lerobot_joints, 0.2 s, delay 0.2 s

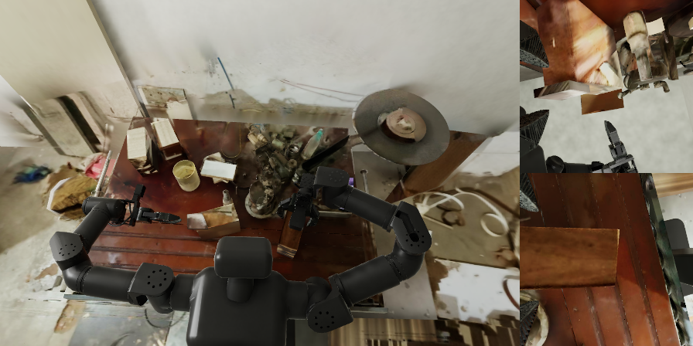R joints -137 -59 128 -125 -22 -20 80, 297 -180 225, -17 4 -98, 25 97 0, 95. L joints -77 85 -96 -88 90 56 -82, 303 296 169, -3 -99 -13, -18 -12 98, 52. Camera -81 -49 1307, 49 2 -87, 5 -100 1
{"right_j1.pos": -136.6, "right_j2.pos": -59.5, "right_j3.pos": 128.3, "right_j4.pos": -125.4, "right_j5.pos": -22.5, "right_j6.pos": -19.6, "right_j7.pos": 79.7, "right_grip.pos": 100, "left_j1.pos": -76.6, "left_j2.pos": 85.1, "left_j3.pos": -96.0, "left_j4.pos": -87.7, "left_j5.pos": 89.6, "left_j6.pos": 55.5, "left_j7.pos": -81.5, "left_grip.pos": 55}

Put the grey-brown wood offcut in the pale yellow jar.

{"right_j1.pos": -136.6, "right_j2.pos": -59.5, "right_j3.pos": 128.3, "right_j4.pos": -125.4, "right_j5.pos": -22.5, "right_j6.pos": -19.6, "right_j7.pos": 79.7, "right_grip.pos": 100, "left_j1.pos": -72.2, "left_j2.pos": 83.7, "left_j3.pos": -99.3, "left_j4.pos": -83.3, "left_j5.pos": 97.9, "left_j6.pos": 58.3, "left_j7.pos": -83.9, "left_grip.pos": 48}
